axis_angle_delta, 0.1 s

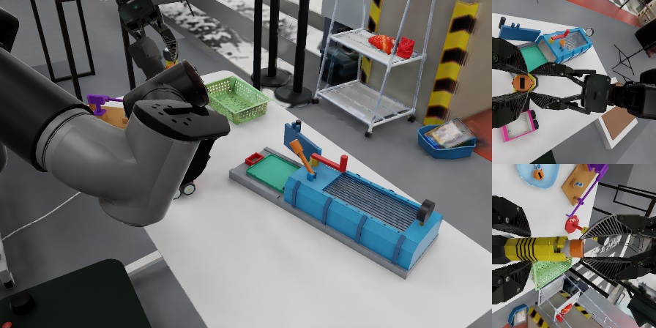R 419 37 226, 47 77 -43, 85 -26 46, 34. L 397 88 295, 14 -76 -64, -91 15 -39, 24. Camera 63 -853 722, 40 70 -59, 87 -50 0

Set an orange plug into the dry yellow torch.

right position: 0.0 0.0 0.0; gripper: 0.0
left position: 0.3 -0.4 -0.8; rotation: -0.46 0.05 0.88 0.2; gripper: 0.0
